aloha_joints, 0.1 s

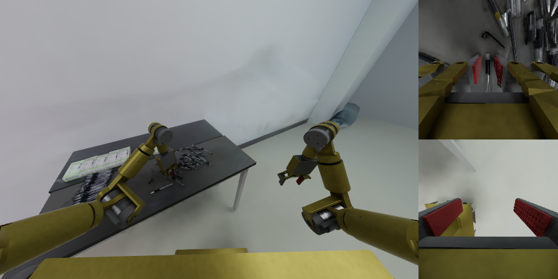R joints -58 84 -109 117 24 -143 -147, 414 -430 55, 1 -1 -100, 1 -100 1, 83. L joints -133 -102 125 -80 -19 120 -97, 509 234 14, 0 0 -100, 80 -60 0, 23. Torso joints 107. Base. Camera 58 -4 637, 80 0 -60, -2 -100 -2
[-2.317, -1.777, 2.188, -1.391, -0.324, 2.098, -1.690, 0.28, -1.007, 1.463, -1.904, 2.036, 0.424, -2.496, -2.569, 1.00, 0.107, 0.000, 0.000, 0.000]

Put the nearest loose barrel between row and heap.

[-2.317, -1.777, 2.188, -1.391, -0.324, 2.096, -1.691, 0.09, -1.007, 1.463, -1.904, 2.036, 0.424, -2.496, -2.569, 1.00, 0.107, 0.000, 0.000, 0.000]
